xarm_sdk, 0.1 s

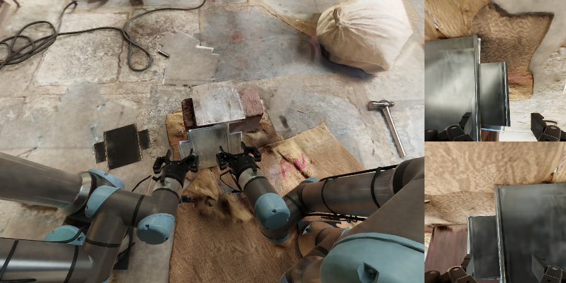R 325 -63 123, 77 25 -59, -25 97 8, 78. L 301 119 130, 81 -3 -59, -2 100 -8, 78. Camera 75 -1 780, 38 1 -93, 1 -100 -1
right.set_servo_cartesian([325.1, -63.2, 122.7, 171.7, 53.7, -172.4])
right.set_gripper_position(754)
left.set_servo_cartesian([300.8, 118.9, 130.1, -172.0, 53.7, -172.5])
left.set_gripper_position(754)

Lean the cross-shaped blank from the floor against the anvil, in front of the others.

right.set_servo_cartesian([304.6, -36.0, 141.2, 172.2, 43.5, -175.7])
right.set_gripper_position(753)
left.set_servo_cartesian([293.0, 148.4, 144.0, -171.7, 43.5, -176.0])
left.set_gripper_position(753)
